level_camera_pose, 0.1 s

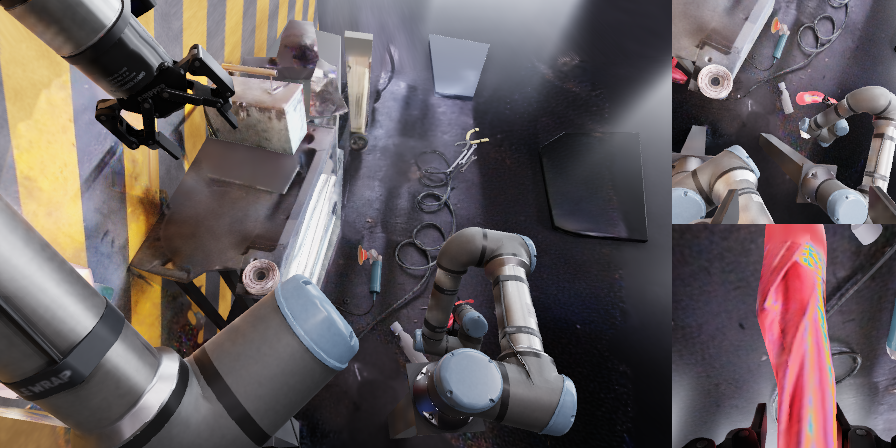R 469 1411 543, 10 84 54, -96 -6 28, 45. L -179 320 358, 32 94 13, 91 -34 25, 87. Camera 1850, -2 82 57, 100 2 0
R617853386510584554404494528045 L455580339532594513591466525087

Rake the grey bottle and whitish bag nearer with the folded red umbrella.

R616836387517587547411494545006
